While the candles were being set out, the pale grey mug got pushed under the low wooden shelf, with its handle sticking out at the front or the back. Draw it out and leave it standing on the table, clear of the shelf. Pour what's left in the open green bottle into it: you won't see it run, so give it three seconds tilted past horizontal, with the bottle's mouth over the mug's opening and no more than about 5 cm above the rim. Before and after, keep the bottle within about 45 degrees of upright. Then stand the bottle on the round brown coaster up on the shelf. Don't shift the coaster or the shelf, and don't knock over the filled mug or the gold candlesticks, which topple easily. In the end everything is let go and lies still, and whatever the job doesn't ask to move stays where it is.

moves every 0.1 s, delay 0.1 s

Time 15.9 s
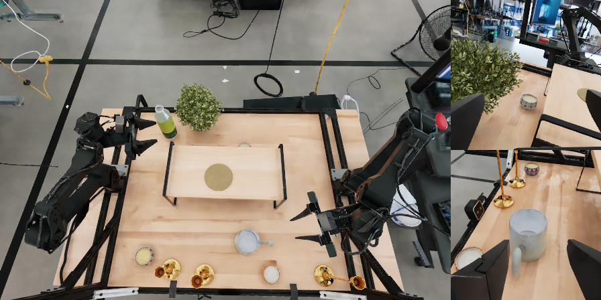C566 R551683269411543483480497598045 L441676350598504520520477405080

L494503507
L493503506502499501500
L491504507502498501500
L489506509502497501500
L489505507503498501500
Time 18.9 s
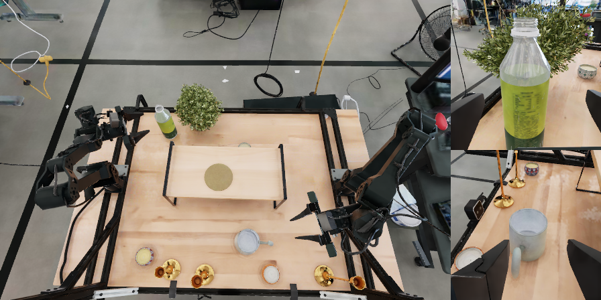C566 R551683269411543483480497598045 L425693369592514538538496408080

L499504503
L499504503501500501500
L499504503
L499504503501500501500
L500503502
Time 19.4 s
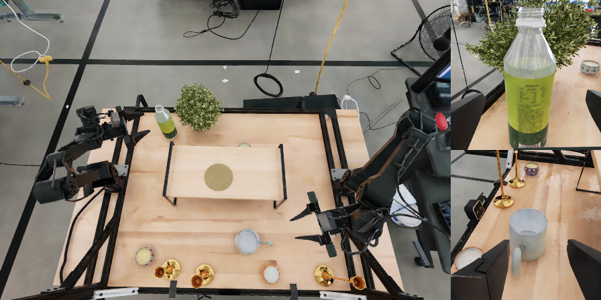C566 R551683269411543483480497598045 L424695371591516538539496408080

hold
hold
hold
hold
L505502503
L510503505
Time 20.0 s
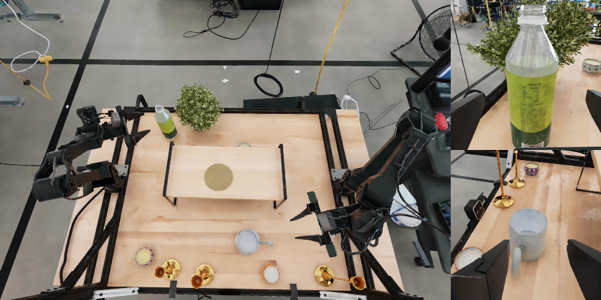C566 R551683269411543483480497598045 L424696371591516538539498408080

L508502504
L508503503
L511503505
L514504506
L509503504
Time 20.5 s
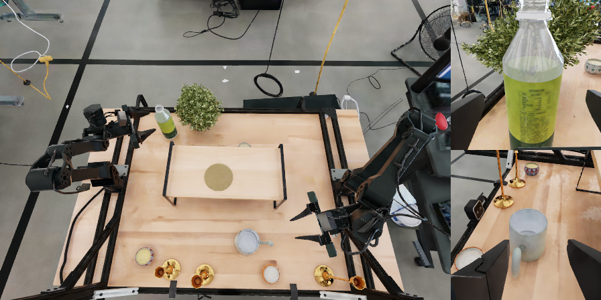C566 R551683269411543483480497598045 L429698374591516538539497408080

L508503503
L509504504500499501500
L511503504
L510503504
L509503504
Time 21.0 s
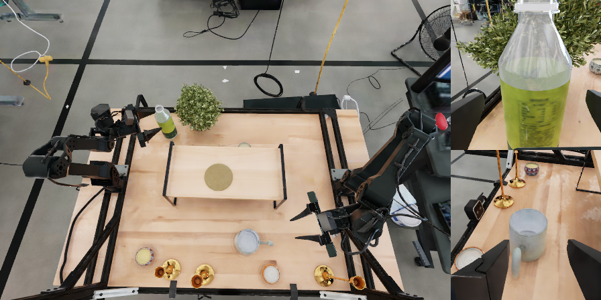C566 R551683269411543483480497598045 L434699376591517539540498408080

L507502503
L506501503
L506502503
L506502503
L506501503
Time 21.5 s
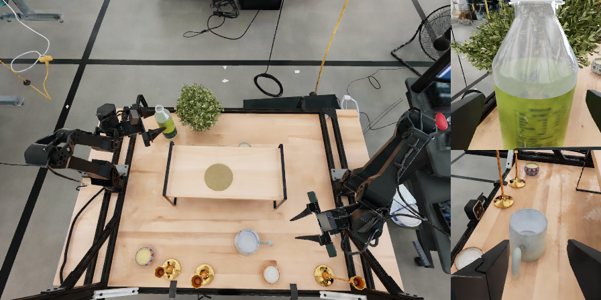C566 R551683269411543483480497598045 L438701377591517539539498408080

L505501503
L504501503
L504501502
L503501501
L503501502
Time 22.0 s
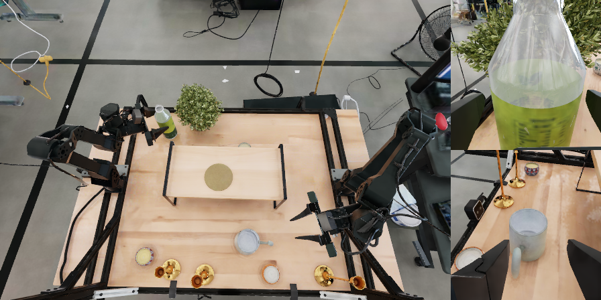C566 R551683269411543483480497598045 L440701378591517539539498408080

L504501502
L505500502
L504501502
L504501503
L504501502
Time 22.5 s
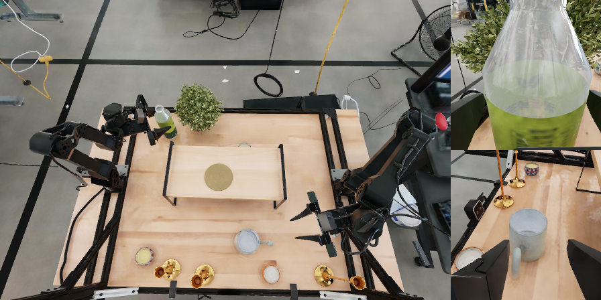C566 R551683269411543483480497598045 L442702379591518539539498408080

L504500502
L502500502500500500460
L501500501500500500460
L500500500500500500460
L500500500500500500460
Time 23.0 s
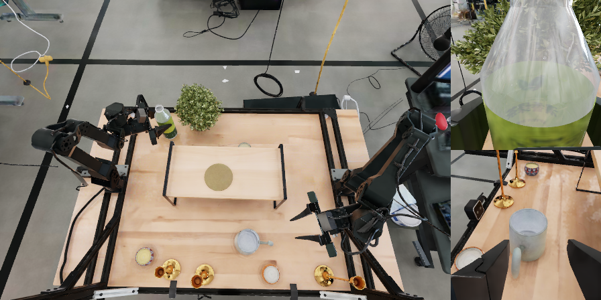C566 R551683269411543483480497598045 L443702380591518539539498408062

L500499501500500500460
L500499500500500500460
hold
hold
hold
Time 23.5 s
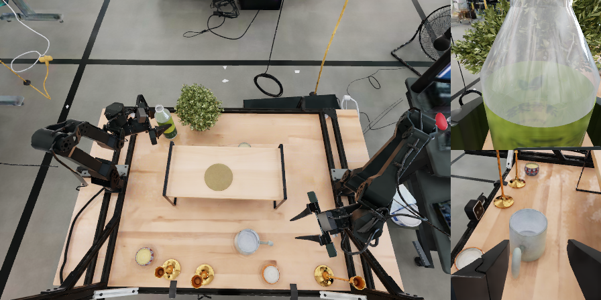C566 R551683269411543483480497598045 L443702380591518538539498408062

hold
L500495500
L500489500
L500479500
L500472500
L499474500
L500480499
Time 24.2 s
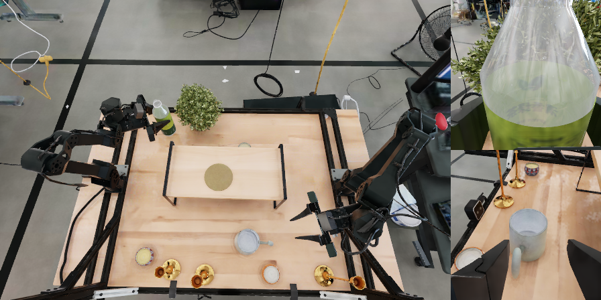C566 R551683269411543483480497598045 L443694380590518539540498408062

L500489500
L500497500
hold
hold
L500494495499501502490
L499489490499502503490
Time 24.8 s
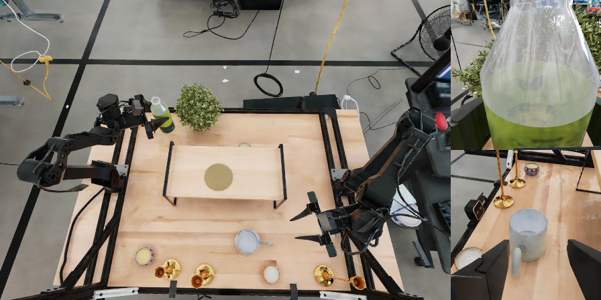C566 R551683269411543483480497598045 L443690379590518539540498408062

L498485486498503505490
L497484484498503506490
L498481483498503506490
L498480481498502506490
L498477479498503507490
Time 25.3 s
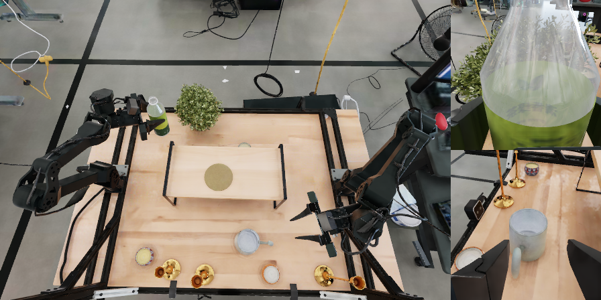C566 R551683269411543483480497598045 L442682372590528533535498406062

L498477478498503508490
L499475475497504508490
L499472472497504509490
L502468466496506510490
L505466461496507511490
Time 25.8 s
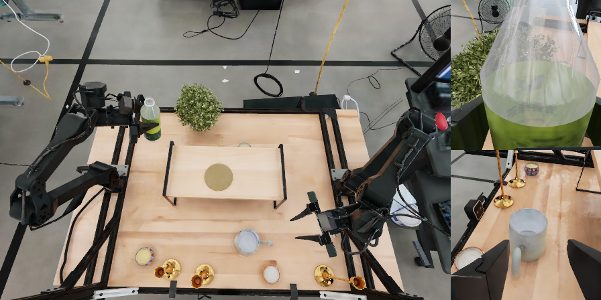C566 R551683269411543483480497598045 L441669359587542525529497404062

L511466457494509509490
L516467455493510508490
L514479468494507505490
L509489482497504503490
L508496489498503502490
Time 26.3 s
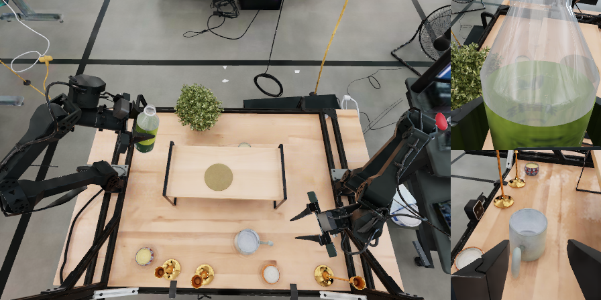C566 R551683269411543483480497598045 L446654340583554510516493402062

L507495488498503501490
L507494489498502501490
L507494489498503501490
L508494488498503502490
L506496490498502501490
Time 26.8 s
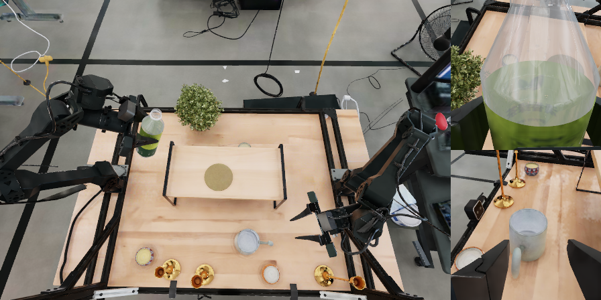C566 R551683269411543483480497598045 L451652335582557503511489401062

L506497491498502501490
L508497490498503501490
L509496488498503501490
L509497488498502501490
L509496489498502500490
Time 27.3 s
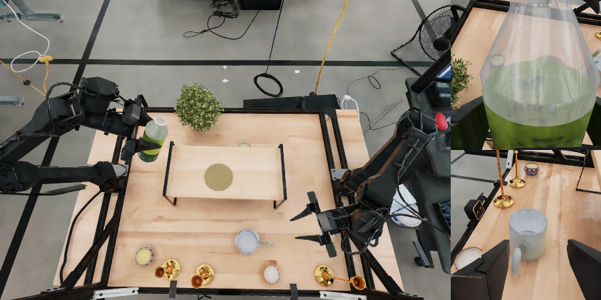C566 R551683269411543483480497598045 L454651329581559497507486401062

L509496489498503500490
L509497489498503501490
L508497488498503501490
L509499489
L509499489499502501490
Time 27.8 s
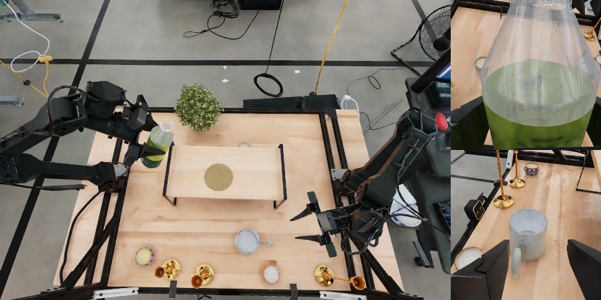C566 R551683269411543483480497598045 L458649324580560492503483401062

L509499489499502501490
L509500489498502500490
L509500488498503500490
L510500488498503501490
L510500488
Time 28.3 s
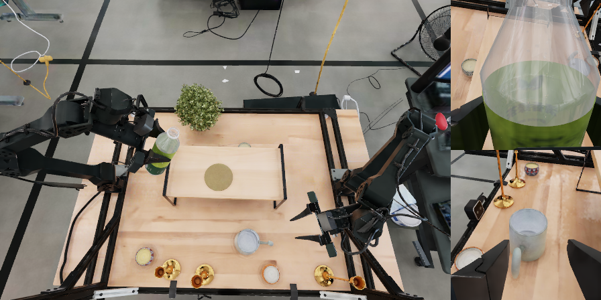C566 R551683269411543483480497598045 L463649318578561487499480402062

L509499488498502500490
L509501489
L509501488498502500490
L509502487498503501490
L509502489
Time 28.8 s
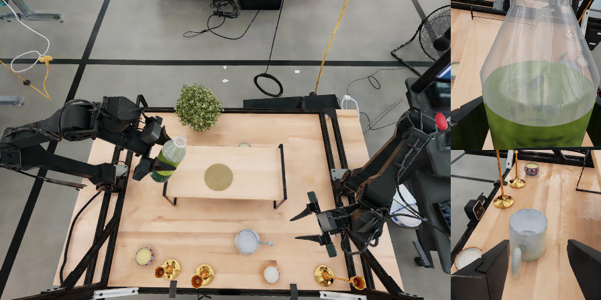C566 R551683269411543483480497598045 L468650312578561483496478403062

L509502488499502500490
L509502488498502500490
L509503488498502501490
L509503488
L509503489499502500490
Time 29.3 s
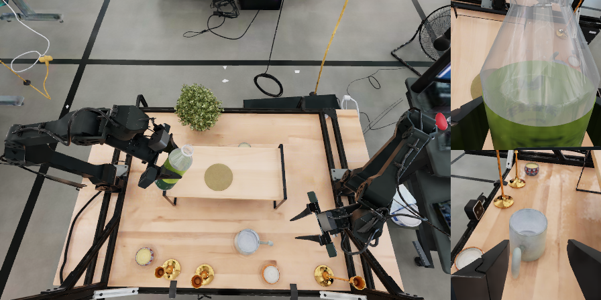C566 R551683269411543483480497598045 L472651306576561478492476403062

L509504489
L508505489499502500490
L508505488499502501490
L508505489499502501490
L508506488499502500490
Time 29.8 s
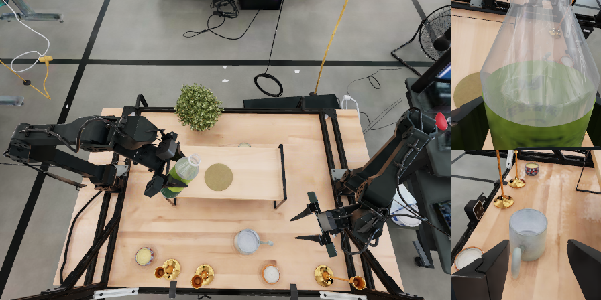C566 R551683269411543483480497598045 L476653300575561475489474404062

L508505489499502500490
L508506488499502501490
L508506489
L507506489499502500490
L507507489
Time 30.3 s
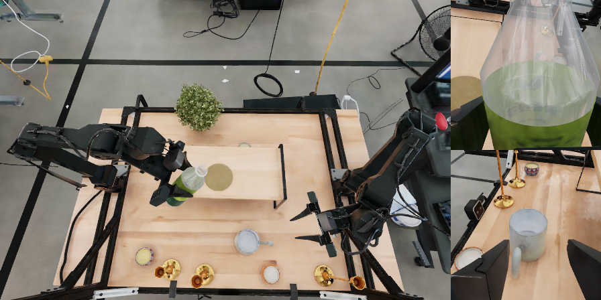C566 R551683269411543483480497598045 L480656294574561472486473405062

L507508489499502500490
L508507489499502500490
L507508490
L507508489499502501490
L507507489
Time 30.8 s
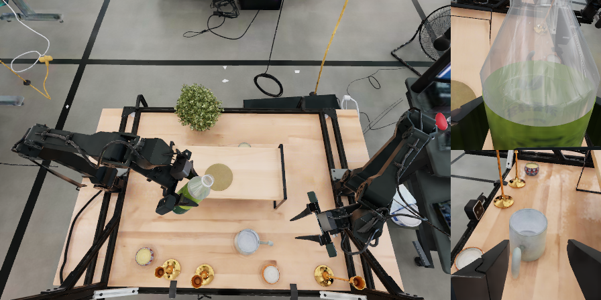C566 R551683269411543483480497598045 L483660289573561468483471406062

L507508490499502500490
L507509489
L507509490499502500490
L507509490
L506509490499502500490
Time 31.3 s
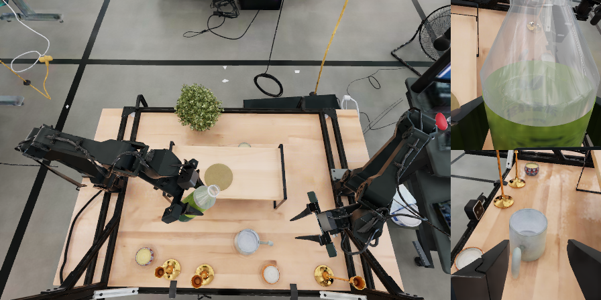C566 R551683269411543483480497598045 L487664283571561465480470407062

L506510490
L506509490499502500490
L506508490
L506509490500502501490
L506510491
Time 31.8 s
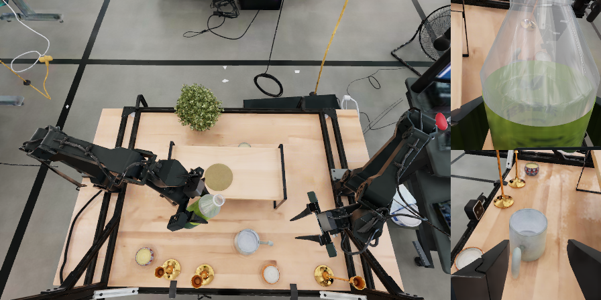C566 R551683269411543483480497598045 L490669278570561463478469408062

L506510491500502500490
L506510491
L506511490499502500490
L506510490
L506511491499502500490
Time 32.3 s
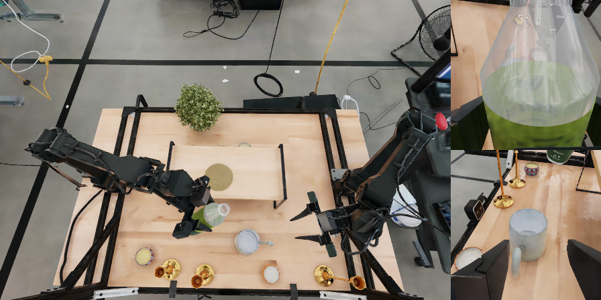C566 R551683269411543483480497598045 L492673274569561461475469408062

L506510491
L506511491500502500490
L505511491
L505511491500502500490
L505511491499502500490
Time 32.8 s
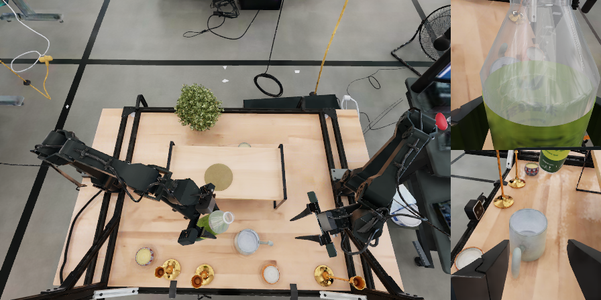C566 R551683269411543483480497598045 L496679269568560458472468409062

L506512491
L506511491500502500490
L505511491
L505510492500502500490
L505511492
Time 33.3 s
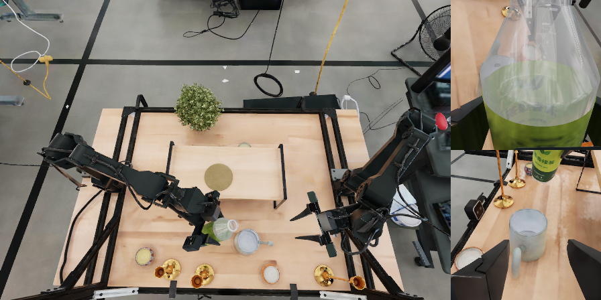C566 R551683269411543483480497598045 L498684265567560456470467410062

L505510492500502500490
L504510493
L504507494499501499490
L504506495
L503506495500501500490
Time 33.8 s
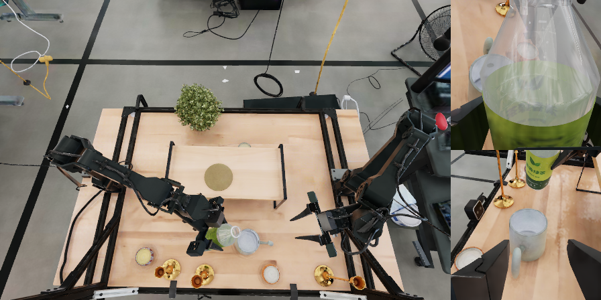C566 R551683269411543483480497598045 L501689262566559454467467411062

L503506495
L503505496500501500490
L503504497
L502503497499501499490
L502504496
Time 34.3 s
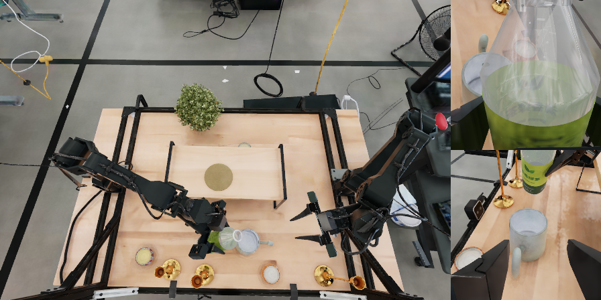C566 R551683269411543483480497598045 L502692260565559453466467412062

L501503498
L502503498
L502502497500501500490
L502503497
L502503498
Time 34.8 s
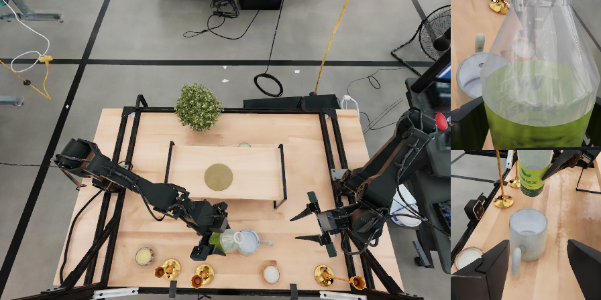C566 R551683269411543483480497598045 L503693258565559452465467412062

L502504497
L501504497500501500490
L502504497
L502503497
L501502498
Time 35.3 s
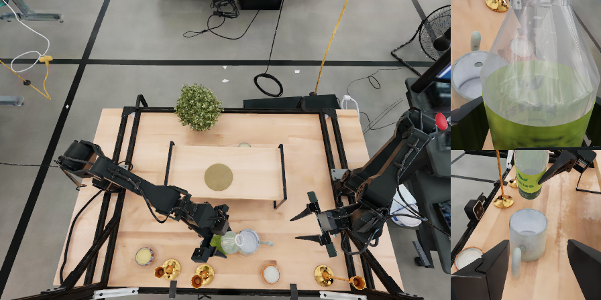C566 R551683269411543483480497598045 L503695257564559451464466413062

hold
hold
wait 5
L498507500499502505490
L496513500498503509490
L497509500498502507490
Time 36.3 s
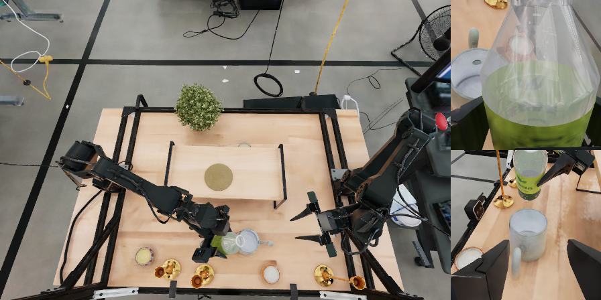C566 R551683269411543483480497598045 L503697257561561450464465414062

L496508499497501508490
L494509498496502511490
L493512498495503512490
L492512498495504513490
L492512498494504515490
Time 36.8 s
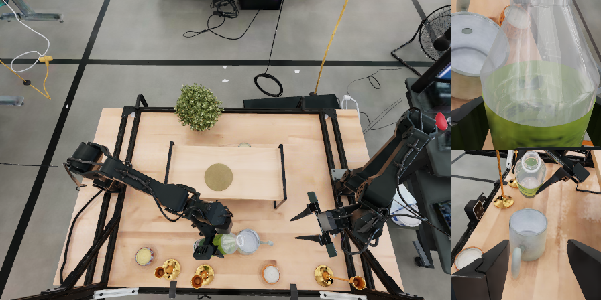C566 R551683269411543483480497598045 L500703256548567444469453417062

L494508498495503512490
L494508498494502513490
L493507497493503516490
L494504498495502511490
L495501499495502511490
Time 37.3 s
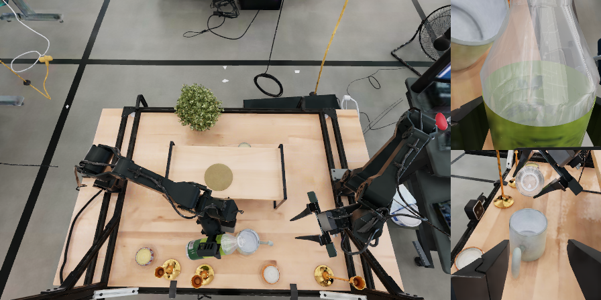C566 R551683269411543483480497598045 L496707255528570435479438424062

L494501498493503516490
L495497499491502519490
L495496499492502519490
L497494499492501519490
L497492498491501519490
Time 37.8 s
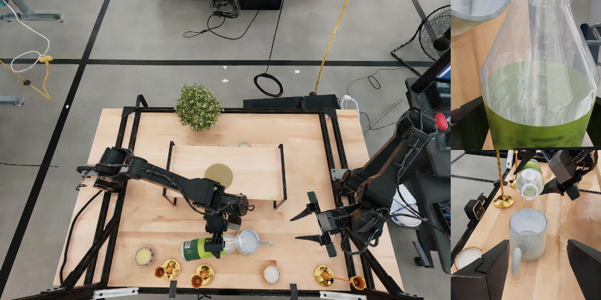C566 R551683269411543483480497598045 L494706254507567426496426433062

L498491499491501519490
L499490500491501519490
L502487500491500519490
L503486500491499519490
L503489500493499516490
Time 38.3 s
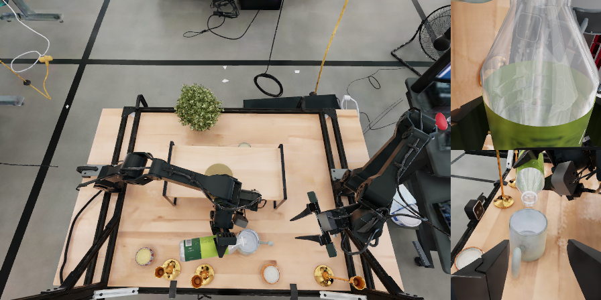C566 R551683269411543483480497598045 L494701254487553416522419445062

L503492500494499512490
L502496500497500506490
L501498500
hold
hold
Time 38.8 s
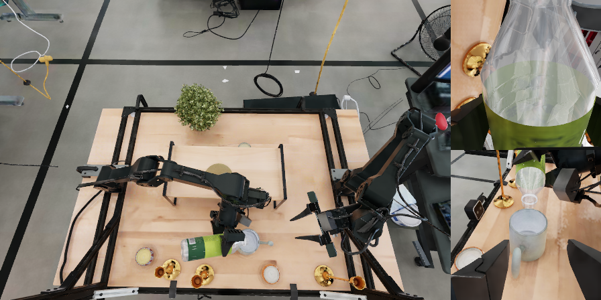C566 R551683269411543483480497598045 L495698254481545413534420451062

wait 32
L498502499501500496490
L496505498503500492490
L496509499506500487490
L497511500508500483490
L498511500509500481490
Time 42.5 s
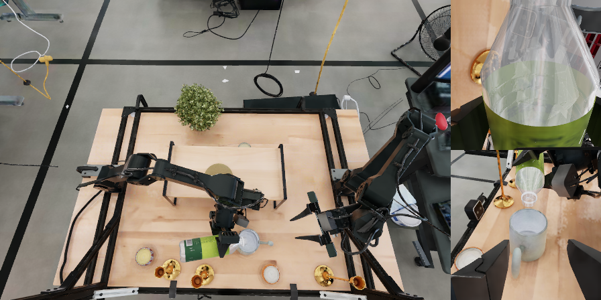C566 R551683269411543483480497598045 L493700254487552416523419446062

L499512500508500482490
L501510500508499482490
L502509501508499482490
L503506501509499481490
L503505501509498482490
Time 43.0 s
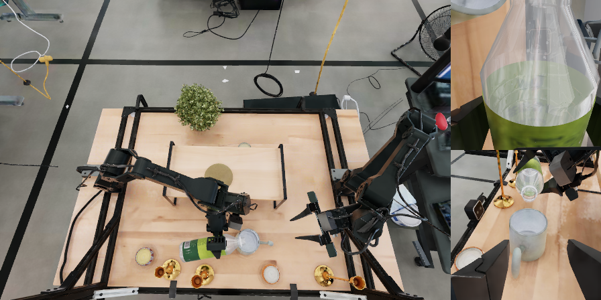C566 R551683269411543483480497598045 L494706254506566425497425434062

L505503502508497481490
L506501502508497481490
L508497503508497482490
L508493502508497482490
L509490503508496482490
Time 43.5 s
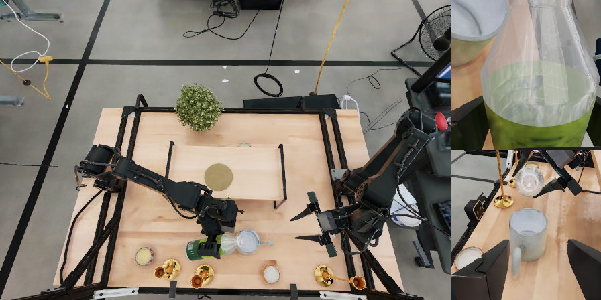C566 R551683269411543483480497598045 L496707255531570436478439424062

L510487503508496481490
L511484502507496481490
L511482502507496481490
L510479504506495481490
L511477506506495481490
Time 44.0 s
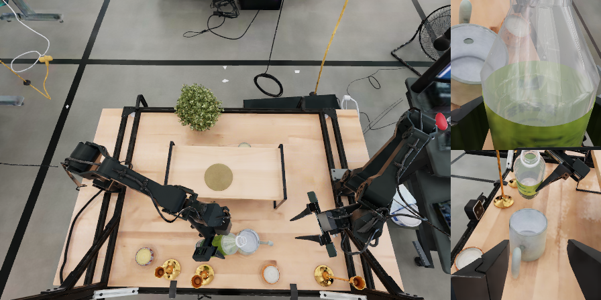C566 R551683269411543483480497598045 L502700256557563447466460415062

L508469516505495483490
L504462526504494484490
L500457533502494486490
L498457533501494488490
L497457535501494489490
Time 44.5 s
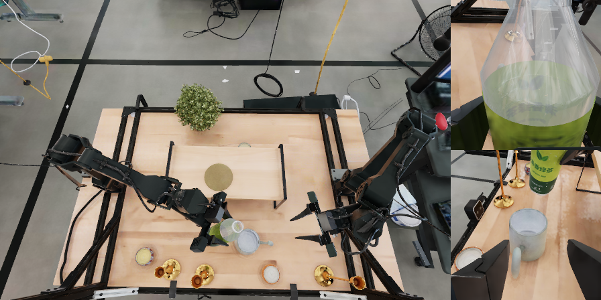C566 R551683269411543483480497598045 L505682267577548457465476410062

L495458535501494489490
L494461537502494490490
L493461538502494490490
L496475530502495492490
L497488519501497495490
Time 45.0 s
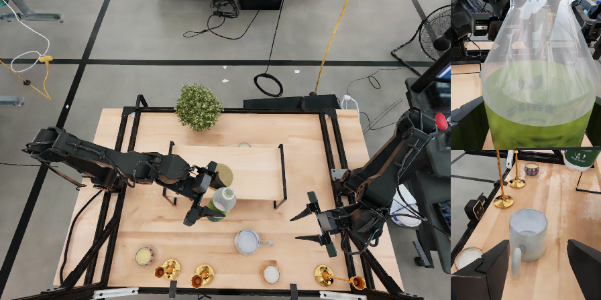C566 R551683269411543483480497598045 L503662285588534467471484406062

L498496513501499497490
L498494514501498497490
L498494514502498497490
L498494513502498497490
L498495514501498497490
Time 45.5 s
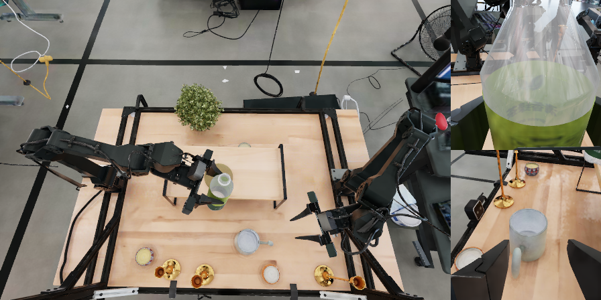C566 R551683269411543483480497598045 L502659292591530471473487404062

L499495509
L499498510501499498490
L498499512502499497490
L498500516502498497490
L498499516502498497490
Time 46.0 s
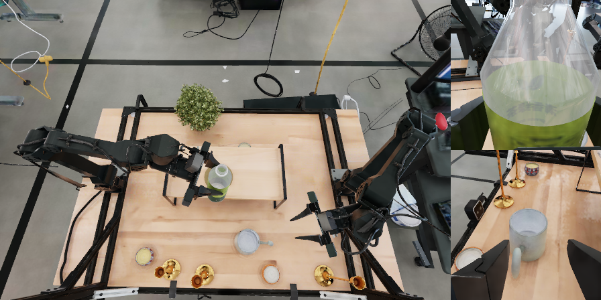C566 R551683269411543483480497598045 L501658298593526473475490404062

L498499515502498497490
L498499514502498497490
L499499515502498497490
L499500510
L499502508501499498490
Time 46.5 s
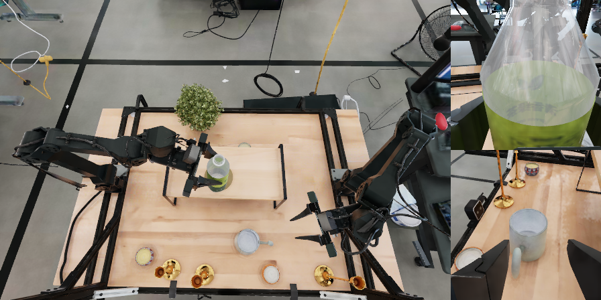C566 R551683269411543483480497598045 L500657305595523477478495403062

L499506508
L499506510501499498490
L499505509
L499505507501499499490
L499503506
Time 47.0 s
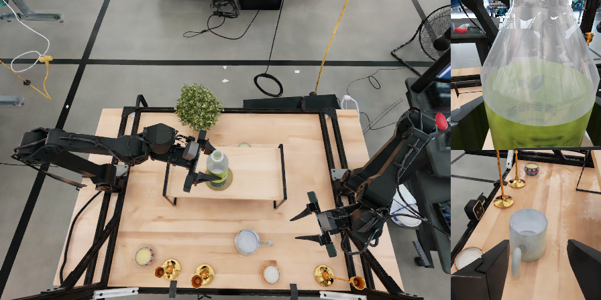C566 R551683269411543483480497598045 L500660309596521479479496402062

L499503506501499498490
L499503505
L499503505
L499502504501500499490
L499502504
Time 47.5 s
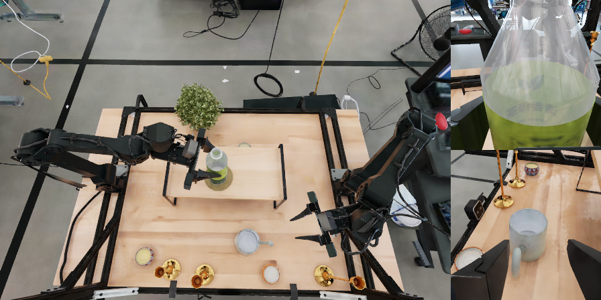C566 R551683269411543483480497598045 L499661312596519480480498402062

L500503502
L500505500
L500504500
L500505500
L500506501
